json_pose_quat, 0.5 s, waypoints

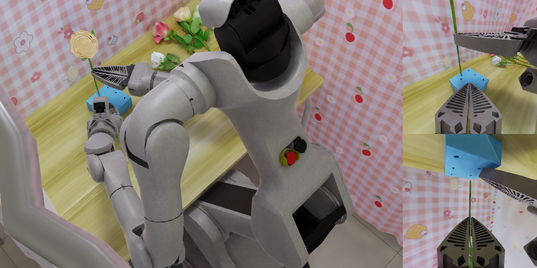R 502 46 175, 85 53 -1, -53 85 0, 4. L 458 58 58, 67 -53 -53, -62 -78 0, 0. Base. Camera -427 523 1356, 39 -39 -84, -70 -71 0
{"right": {"position": [0.502, 0.046, 0.175], "rotation": [0.675, -0.197, 0.684, 0.194], "gripper": 0.004}, "left": {"position": [0.458, 0.058, 0.058], "rotation": [0.160, 0.825, -0.287, 0.460], "gripper": 0.000}, "base": [0.000, 0.000, 0.000]}

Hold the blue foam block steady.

{"right": {"position": [0.501, 0.048, 0.171], "gripper": 0.000}, "left": {"rotation": [0.159, 0.827, -0.283, 0.459]}}
